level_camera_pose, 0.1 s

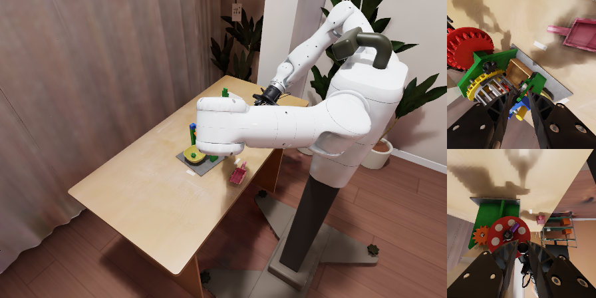R 143 702 952, -60 50 -62, 72 0 -70, 16. L -7 704 807, -21 80 56, -20 52 -83, 28. Camera 856, 0 69 72, 100 0 0
R536676488440550438572500430016 L498676452479580556480552417028

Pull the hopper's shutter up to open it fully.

R535674489439550438572500430000 L498676452479580556480552417029
